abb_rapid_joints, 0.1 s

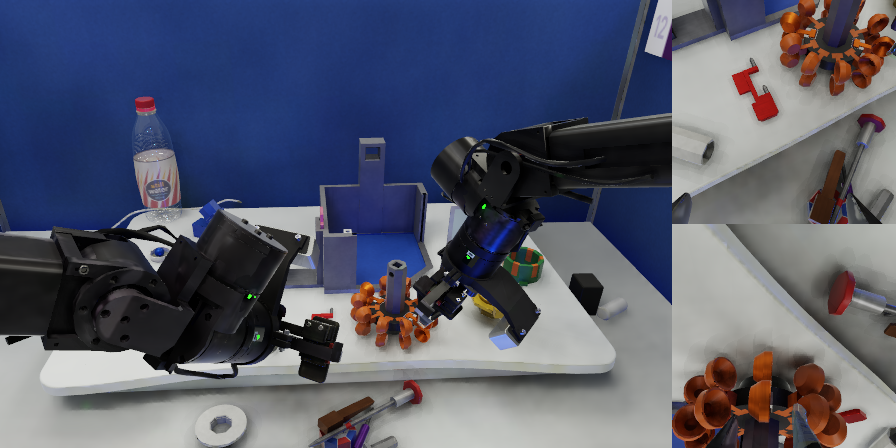R joints 27 86 66 -46 -6 161, 305 -125 58, 28 27 -92, -72 70 -1, 26. L joints -57 68 42 -16 -25 -19, 231 50 92, 67 -38 -63, -48 -87 1, 78. Camera -209 29 465, 88 -6 -48, -7 -100 0
T_ROB_R: MoveAbsJ [26.7,85.7,65.8,-45.9,-5.8,161.4], vmax, fine, tool0;
T_ROB_R: g_MoveTo 26.0;
T_ROB_L: MoveAbsJ [-57.3,68.1,42.1,-16.1,-24.6,-19.1], vmax, fine, tool0;
T_ROB_L: g_MoveTo 77.8;

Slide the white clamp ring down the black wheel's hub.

T_ROB_R: MoveAbsJ [27.4,82.5,65.6,-45.7,-4.5,157.1], vmax, fine, tool0;
T_ROB_R: g_MoveTo 26.5;
T_ROB_L: MoveAbsJ [-58.0,64.8,36.9,-17.8,-27.4,-24.3], vmax, fine, tool0;
T_ROB_L: g_MoveTo 78.1;
